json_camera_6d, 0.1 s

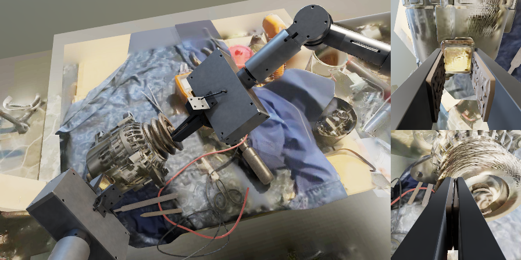R -31 10 577, -70 58 41, -40 -80 45, 0. L -175 105 553, -10 -26 96, 55 79 28, 20. Camera 647, 0 -49 -87
{"right": {"position": [-0.031, 0.010, 0.577], "rotation": [-0.592, -0.151, -0.792, -0.400, -0.798, 0.451], "gripper": 0.000}, "left": {"position": [-0.175, 0.105, 0.553], "rotation": [0.832, -0.552, -0.064, 0.546, 0.791, 0.276], "gripper": 0.020}}

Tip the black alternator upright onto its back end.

{"right": {"position": [-0.030, 0.010, 0.574], "rotation": [-0.589, -0.150, -0.794, -0.403, -0.797, 0.450], "gripper": 0.000}, "left": {"position": [-0.176, 0.106, 0.554], "rotation": [0.831, -0.552, -0.069, 0.548, 0.791, 0.274], "gripper": 0.000}}
